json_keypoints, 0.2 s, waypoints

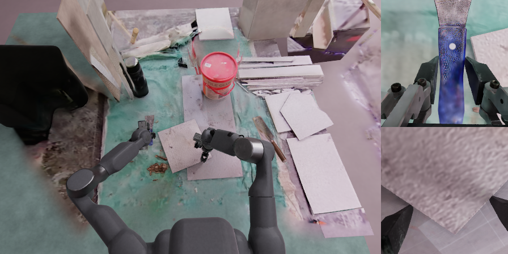R 526 -63 16, 1 3 -100, 91 -42 -1, 88. L 642 291 90, 45 5 -89, 10 -99 0, 30. Camera 75 16 1383, 43 1 -90, -1 -100 -2
{"right": {"points": [525.5, -65.6, 136.2, 476.9, -40.0, 16.6, 575.3, -85.0, 16.0]}, "left": {"points": [587.2, 284.7, 197.0, 644.2, 265.6, 90.1, 639.1, 315.8, 90.3]}}

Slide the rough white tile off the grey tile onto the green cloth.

{"right": {"points": [532.4, -54.1, 136.9, 484.7, -28.1, 17.1, 583.2, -72.7, 16.9]}, "left": {"points": [587.2, 284.6, 197.0, 642.6, 280.9, 90.1, 640.5, 300.7, 90.2]}}
